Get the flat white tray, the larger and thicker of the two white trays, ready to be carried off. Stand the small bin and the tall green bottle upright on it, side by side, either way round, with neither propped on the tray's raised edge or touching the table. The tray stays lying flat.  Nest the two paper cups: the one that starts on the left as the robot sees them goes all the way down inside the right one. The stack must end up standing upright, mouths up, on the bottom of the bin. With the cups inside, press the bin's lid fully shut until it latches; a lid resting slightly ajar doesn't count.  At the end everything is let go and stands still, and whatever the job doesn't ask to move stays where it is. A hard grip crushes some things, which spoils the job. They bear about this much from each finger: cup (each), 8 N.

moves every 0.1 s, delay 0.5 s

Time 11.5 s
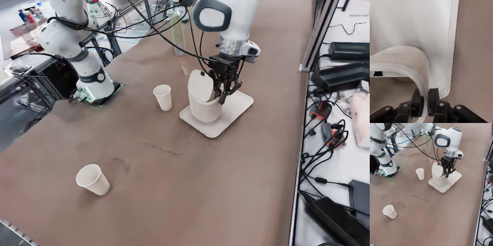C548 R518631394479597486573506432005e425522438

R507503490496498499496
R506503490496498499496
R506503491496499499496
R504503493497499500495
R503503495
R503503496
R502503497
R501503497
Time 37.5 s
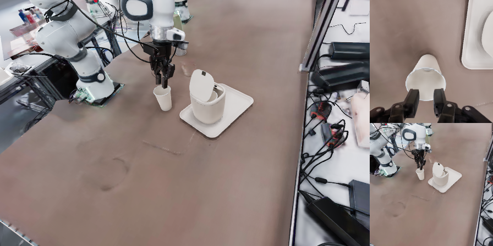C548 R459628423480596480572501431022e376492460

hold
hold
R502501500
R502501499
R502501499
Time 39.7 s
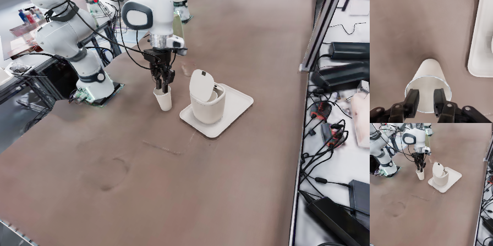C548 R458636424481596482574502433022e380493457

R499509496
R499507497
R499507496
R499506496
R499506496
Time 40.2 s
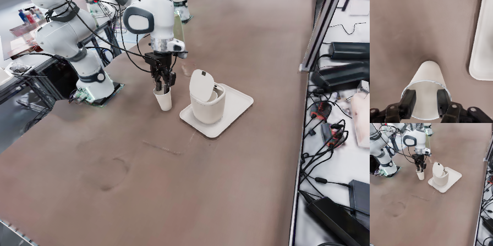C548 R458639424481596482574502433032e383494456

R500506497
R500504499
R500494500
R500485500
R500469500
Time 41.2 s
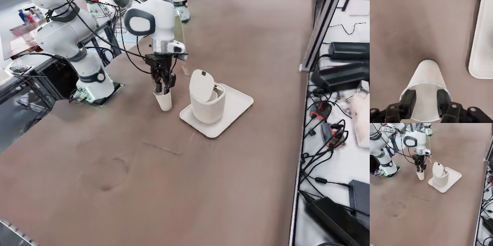C548 R458640423481596479573500432032e382494456

R494481510503497500500
R493488510503498501500
R492490510503498501500
R492490510503498501500
R494490508503498501500
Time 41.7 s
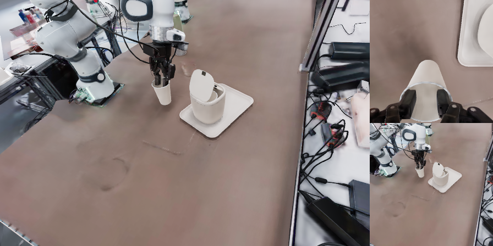C548 R459626421481595477572498431032e377492460

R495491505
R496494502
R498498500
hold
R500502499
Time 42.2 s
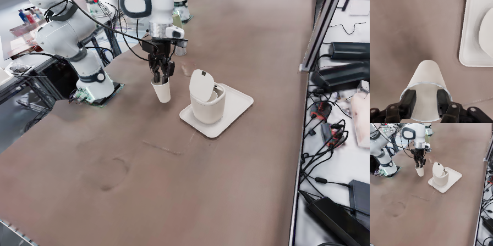C548 R458625423480596479573500432032e374492461

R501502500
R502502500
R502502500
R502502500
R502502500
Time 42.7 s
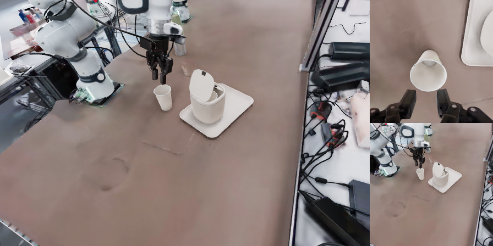C548 R457623423480596479574501433032e372492462

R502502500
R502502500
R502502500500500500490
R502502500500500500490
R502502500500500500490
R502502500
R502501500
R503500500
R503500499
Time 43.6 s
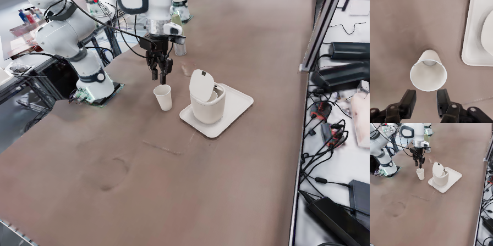C548 R457623423480596480574501433023e372492462

R503499499
R503499499
R502499499
hold
R501510500
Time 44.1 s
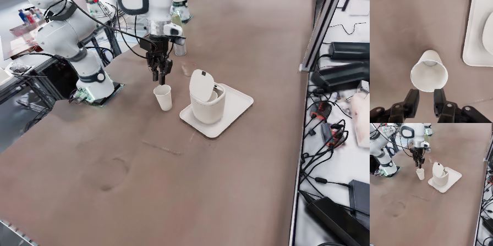C548 R457623423480596480574501433022e372492462

R501519500
R501529500
R500535499
R498536498
R496533497
R495526496
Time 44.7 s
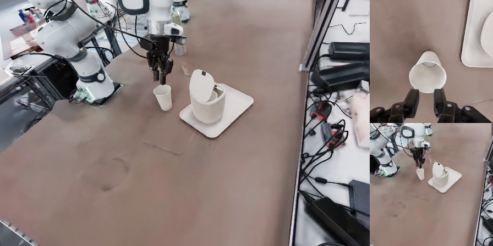C548 R458624424481596480574501433022e374492461

R495519494497501500500
R495513493497501499510
R495509493497501499510
R494508493497501499510
R494508494497501499500
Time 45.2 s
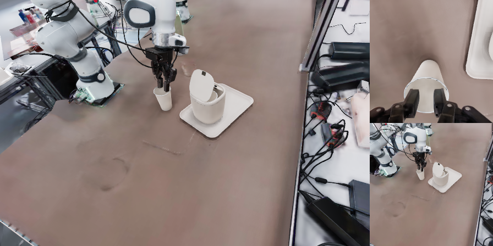C548 R459636425480596482574503433022e382493457

R494507495
R494507495
R494506496
R494506496
R494506496
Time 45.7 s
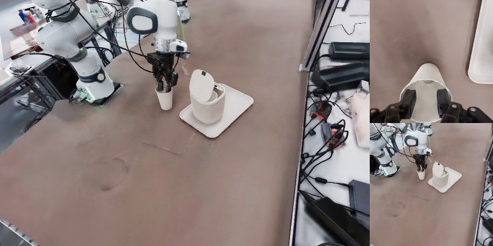C548 R460640425480596481574502433032e385494454

R494506496
R494506497
R495505499
R495495500
R496486501
R496470501
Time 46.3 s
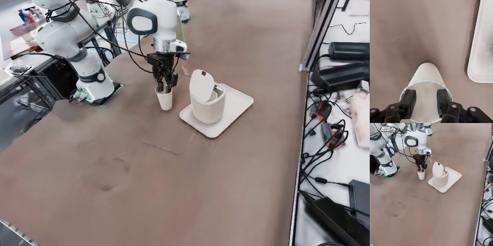C548 R459640424481596480574501433032e385494454

R495454501
R495444501
R495441502
R494454504
R494469507
R493481509502498502500
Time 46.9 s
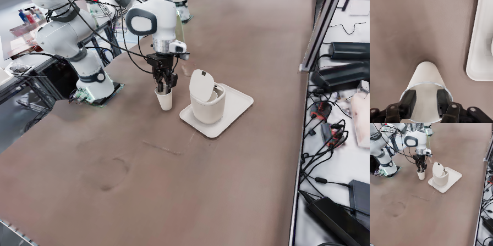C548 R459638423481596480573500432032e383494455

R493488509502498502500
R493490509502498502500
R494490509502499502500
R495490507
R497490504
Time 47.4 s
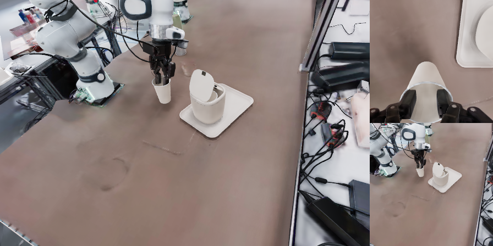C548 R460626421482596478573498431032e375492460

R499492502
R500496500
hold
R500503500
R500503500
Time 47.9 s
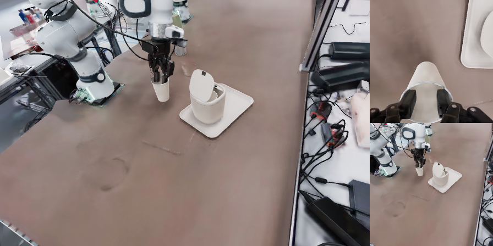C548 R458625423480596480573501432032e374492461

R500503500
R500503500
R500503500
R500503500
R500503500
R500503500
R501503500
R501502499
R502501499
R502501499
R502500499
R502500499
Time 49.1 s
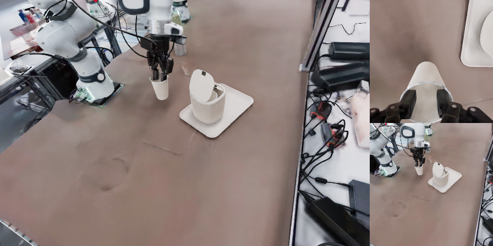C548 R458623424481596479574500432032e372492462

R502500499
R510493501499500500500
R518486503498500501500
R535473508495501503500
R547462513493502506500
R561454515490503508500
R570451513489503509500
R577454507488503509500
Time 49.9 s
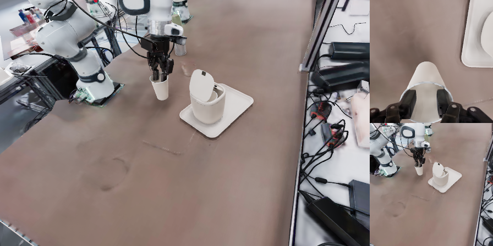C548 R459623424481596479574500432032e374492461

R581459501488504509500
R584470489488505509500
R585479480488505509500
R581494465489505509500
R575504454489506509500
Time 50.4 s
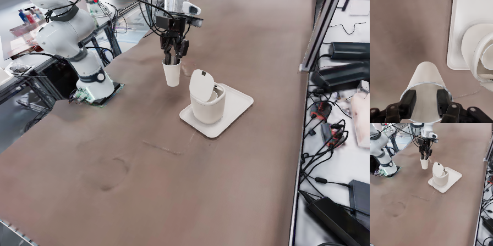C548 R478605431475592471573499432032e386495458

R559509452490506507500
R546509455491505506500
R529502471493502504500
R517494484495500503500
R508487493495499502500
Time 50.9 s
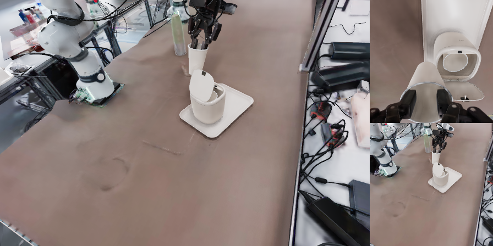C548 R506597424465585461572498430032e413508450

R504483496495499501500
R502484495495498501500
R501487494496498501500
R500491495497499501500
R499495496
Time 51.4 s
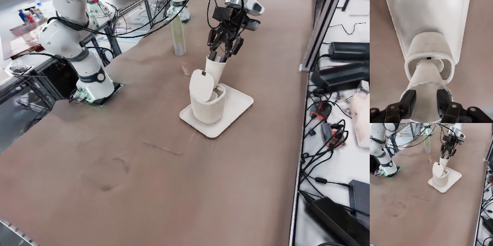C548 R517603414459582460568498427032e429524447

R499498497
hold
hold
hold
hold
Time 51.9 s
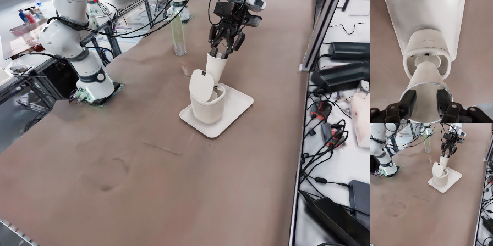C548 R517599413459580457569496428032e430525448

hold
R499509499499499501500
R497517497
R495526495499499502500
R494532493498498501500
R494534492
R493533492498499500500
R492530492500500498500
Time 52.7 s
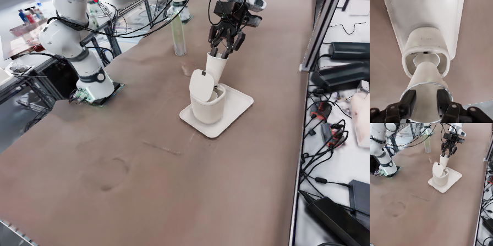C548 R517600413458580456569496428032e430525448

R492527492501501496500
R492526491504502492500
R489524491506503490500
R486522493508503488500
R483520499510503487500
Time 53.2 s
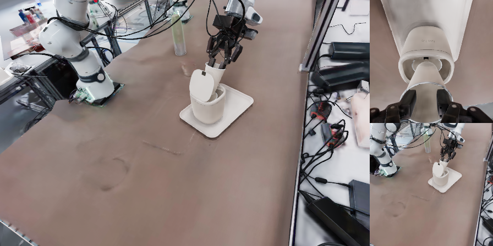C548 R514610410456577454571499430032e430526447

R482518504512504486500
R482517507512504486500
R482517509513504486500
R483517509513503487500
R484518509513503487500
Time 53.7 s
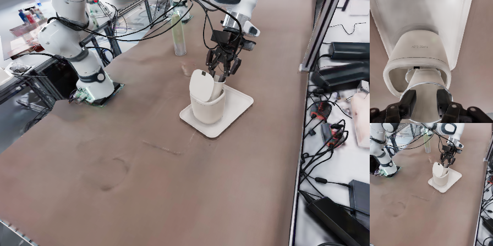C548 R514620404463583457572497431032e427523442

R486517510513502488500
R488516511511502490500
R490514511508502492500
R492510512507502494500
R494508514506502495500
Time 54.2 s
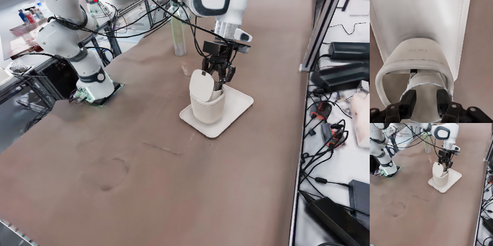C548 R512627402475592469571495429032e419516438

R494506513505502496500
R495505512504502496500
R495506511504502497500
R496507510504502497500
R496507509504503497500
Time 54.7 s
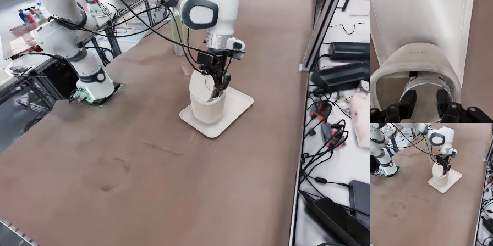C548 R510633402481595475570495429032e416514435

R497506509504503497500
R498504508503503497500
R498504508503503497500
R498503508503503497500
R498503508503503497500
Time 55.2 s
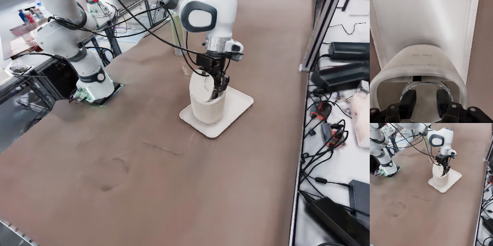C548 R509635403482595476571496429032e416514435

R498502508503503497500
R498502508503503497500
R498502507502502498500
R498502506
R498502506
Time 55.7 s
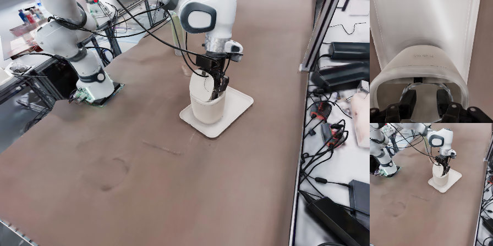C548 R509636403482596477571496429032e415514435

R498502505
R498502503
R499502501
R499502500
R499502500
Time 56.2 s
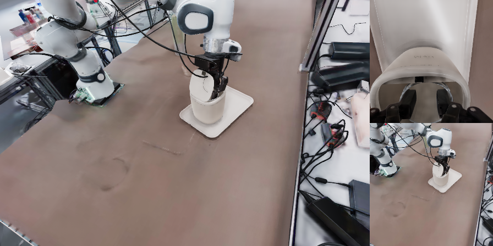C548 R509636404485597479569495428032e414513435

R499502500
R499502500
R499502500
R499502500
R499502500
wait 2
R499501500500500501495
R499501500500500501495
R499501500500500501495
R502499498
R504496496
R504496496
R504496496
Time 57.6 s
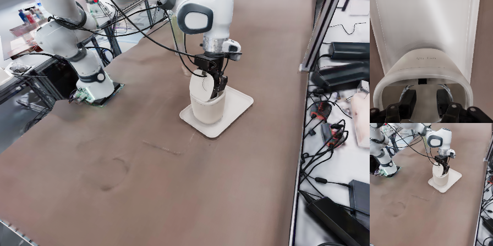C548 R508637405484597480568496427027e414513435

R504496496
R504496496
R504496496
R503489497
R502482499
R500500500500500500500
R500500500
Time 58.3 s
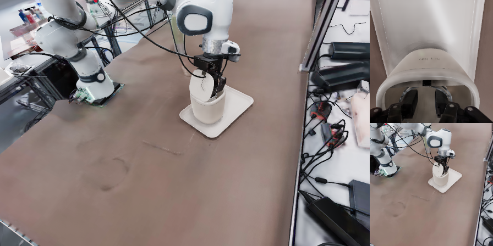C548 R508637405484597480568497427027e414513435

R498503500
R498502500
R498501500
R498501500
R497493500
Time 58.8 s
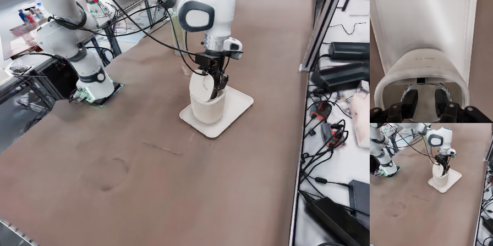C548 R510635405484597480568496427027e414513435

R496485501
R499472506
R502459510500499500500
R508445518
R514436525
R511431521502498500500
R507429515504499500500
R495434499507499499500
R486439487509499498500
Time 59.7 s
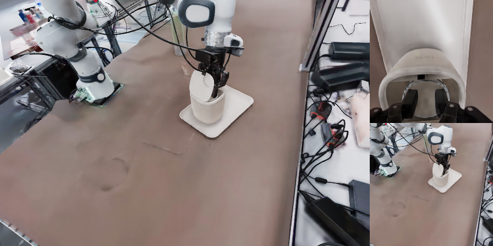C548 R511628406484597479568495426027e413511437

R473459474509499497500
R462476466509499496500
R458492466507499496500
R457502470505499495500
R470504483503499496500
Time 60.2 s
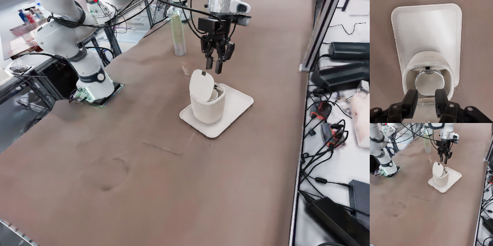C548 R514603411485598483568498426027e408507440

R480502494501499497500
R489499502500499497500
R495497505500498497500
R495497504500498498500
R496497503
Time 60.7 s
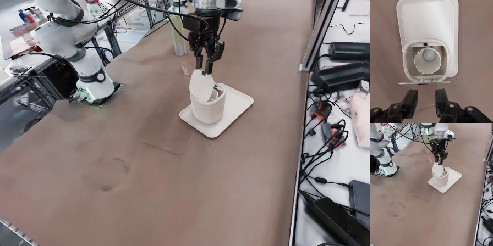C548 R503598397489599493567502426027e400502440

R496497501
R496498500
R497499499
R498500498
hold
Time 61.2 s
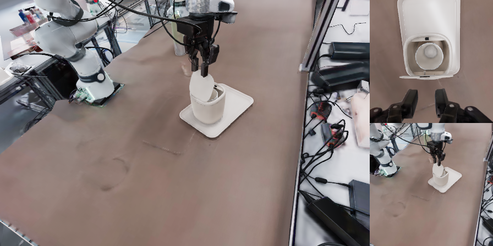C548 R501598398490599493568502426027e397500441

hold
hold
R502501500
R502501500
R502501500
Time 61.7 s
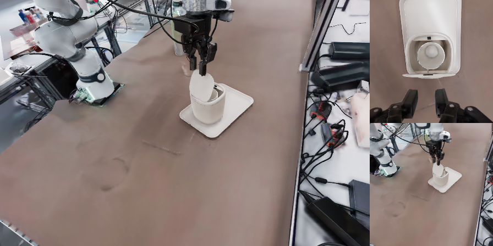C548 R500598398491599493568501427027e396500442

R502501500
R502501500
R502501500
R503511500
R505521500
R511527506
R517531511500499500500
R523532518
R528532523
R527535522
R526537518497502501500
R521535511497502501500
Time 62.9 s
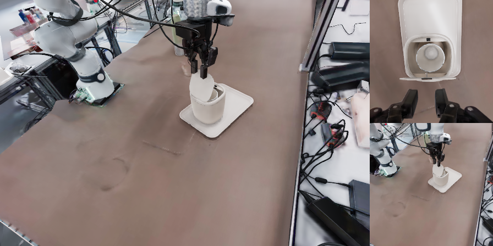C548 R502603399492600494569501428027e398501441

R518532506497502501500
R513526501496502501500
R511521498496502501500
R509518497496502501500
R508516496496502501500
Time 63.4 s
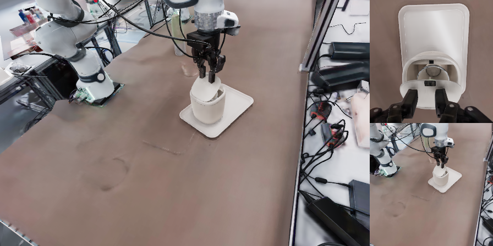C548 R509616408493600496570502429027e404505438

R507516496496502501500
R507517496496502501500
R507514496496502501500
R506510496496502501500
R506509496496502501500
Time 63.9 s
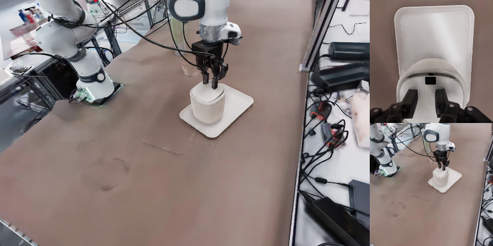C548 R511624410492600496570503429027e408508436

R506509495496502501500
R506509495496502501500
R506509495496502501500
R505509496497501501500
R503509496
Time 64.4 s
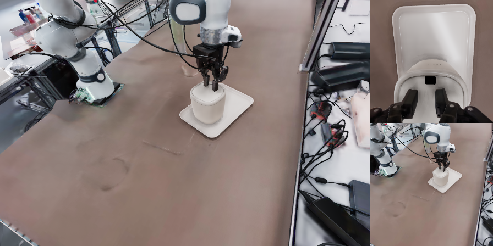C548 R511626410492600496570503429027e409508436

R503509495
R502509495
R502500495
R502491495
R502480495
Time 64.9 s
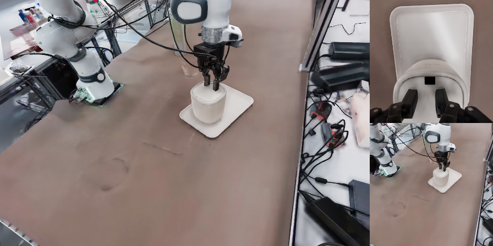C548 R512626410492599494569501428027e409509436

R502470496
R499473497
R496478500
R494484502
R492487503
R492488504
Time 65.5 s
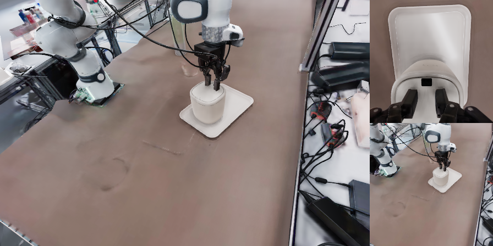C548 R514624409493600493569500428027e409509436

R492488503
R494489503
R495491503
R497494503
R498498502
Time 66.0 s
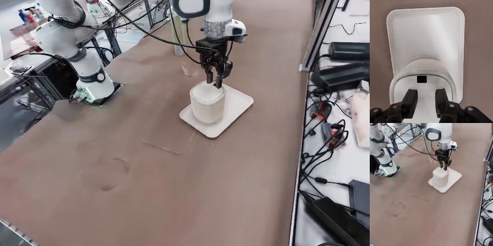C548 R514621408492599493569500427027e409508436

R499502501
R499503501
R499504501
R499503501
R499503501
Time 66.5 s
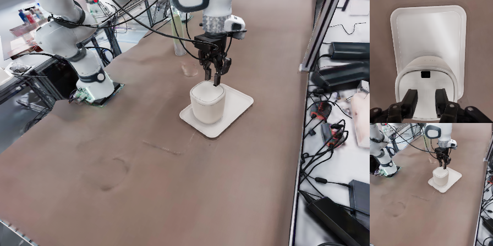C548 R513618409491599492569500428027e408508437

R500502500
hold
hold
R502500499
R502500499
R502500500
